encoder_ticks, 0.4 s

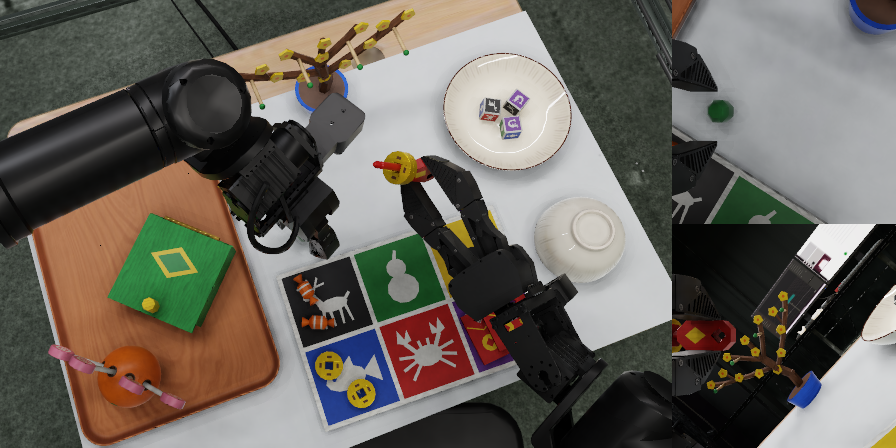R joints 19 -38 32 -115 -160 0 22, 404 -63 166, 87 50 0, -38 66 -64, 28. L joints -67 32 -86 -87 122 69 54, 368 81 43, -1 0 -100, -66 -75 0, 48. Camera 150 39 877, 26 0 -96, -1 -100 0
2261,1612,2413,737,232,2045,2297,28,1288,2413,1067,1057,3440,2833,2658,48

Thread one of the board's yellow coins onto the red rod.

2261,1612,2413,737,232,2045,2297,0,1239,2447,1047,887,3569,2869,2774,48
